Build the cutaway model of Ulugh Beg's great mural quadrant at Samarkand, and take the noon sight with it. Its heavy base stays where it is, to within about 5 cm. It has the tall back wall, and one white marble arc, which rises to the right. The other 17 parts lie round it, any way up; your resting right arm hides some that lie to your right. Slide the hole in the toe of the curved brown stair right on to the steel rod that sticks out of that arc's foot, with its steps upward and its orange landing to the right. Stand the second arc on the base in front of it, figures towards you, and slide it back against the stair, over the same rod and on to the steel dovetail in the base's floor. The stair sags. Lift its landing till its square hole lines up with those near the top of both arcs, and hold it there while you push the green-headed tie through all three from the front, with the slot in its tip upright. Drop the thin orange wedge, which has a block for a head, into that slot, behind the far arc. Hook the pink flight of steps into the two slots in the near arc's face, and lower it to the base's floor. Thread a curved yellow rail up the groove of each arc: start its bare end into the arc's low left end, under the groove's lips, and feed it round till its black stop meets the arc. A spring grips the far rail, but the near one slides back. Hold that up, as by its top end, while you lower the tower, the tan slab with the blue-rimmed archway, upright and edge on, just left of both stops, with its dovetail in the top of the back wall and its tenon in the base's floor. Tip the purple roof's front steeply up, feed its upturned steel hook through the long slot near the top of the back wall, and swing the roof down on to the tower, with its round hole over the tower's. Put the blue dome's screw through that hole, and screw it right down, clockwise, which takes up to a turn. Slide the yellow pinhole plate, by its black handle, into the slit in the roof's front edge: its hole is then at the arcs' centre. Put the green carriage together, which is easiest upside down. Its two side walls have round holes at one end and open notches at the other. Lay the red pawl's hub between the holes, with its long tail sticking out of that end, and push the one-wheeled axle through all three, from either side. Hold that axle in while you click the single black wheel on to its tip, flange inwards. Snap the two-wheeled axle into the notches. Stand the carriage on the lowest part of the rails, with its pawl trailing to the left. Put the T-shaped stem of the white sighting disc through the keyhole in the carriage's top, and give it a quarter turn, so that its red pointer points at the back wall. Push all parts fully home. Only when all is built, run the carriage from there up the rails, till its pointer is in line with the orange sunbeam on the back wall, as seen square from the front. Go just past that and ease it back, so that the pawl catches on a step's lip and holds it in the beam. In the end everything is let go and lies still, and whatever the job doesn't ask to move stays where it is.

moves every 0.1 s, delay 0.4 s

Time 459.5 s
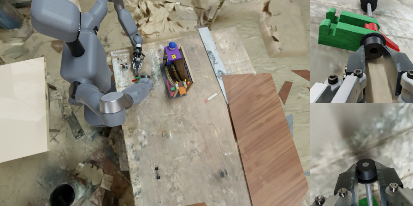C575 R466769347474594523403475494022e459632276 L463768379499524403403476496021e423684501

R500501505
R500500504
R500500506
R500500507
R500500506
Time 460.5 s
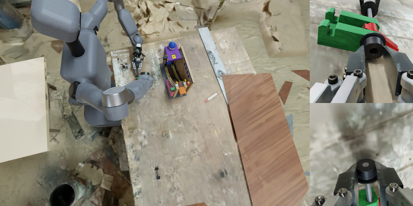C575 R465769353474594523403475495022e461631282 L463768379499524403403476496021e423684501

R501500505
R500500506
R500500507
R500500506
R500500505
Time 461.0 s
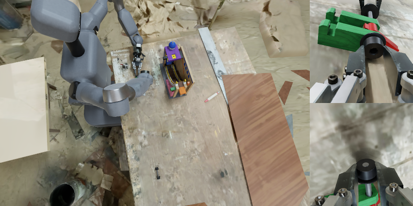C575 R465769356474594523403475494022e462630285 L463768379499524403403476496021e423684501

R500500507
R500500506
R499500506e501496509
R499500507e501496510
R500500504
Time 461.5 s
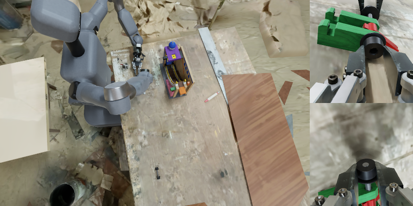C575 R465769358474594523403475495022e463630287 L463768379499524403403476496021e423684501

R501499506
R500500500
R500500500500500500490
hold
hold
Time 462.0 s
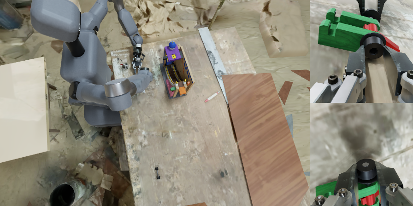C575 R464769360474594522403474495022e464630290 L463768379499524403403476496021e423684501

hold
hold
R501499499
R502499498501499499490
R501499498
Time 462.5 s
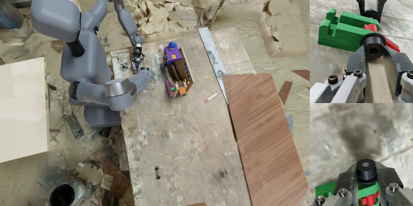C575 R464770360474594522403474495022e464630290 L463768379499524403403476496021e423684501

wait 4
R501500502
R501500505
R500500507
R500500508
R500499509
R500500500500500500490
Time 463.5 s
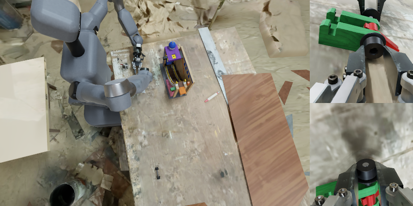C575 R465769360474594523403475494022e464629290 L463768379499524403403476496021e423684501

R500500500
hold
hold
hold
hold
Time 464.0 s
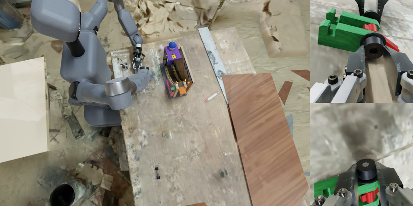C575 R465769361475594522403475494022e464630291 L463768379499524403403476496021e423684501

hold
hold
hold
R500500499 L500500500
R501500498501500500490 L500499500
R501500498
R500500498
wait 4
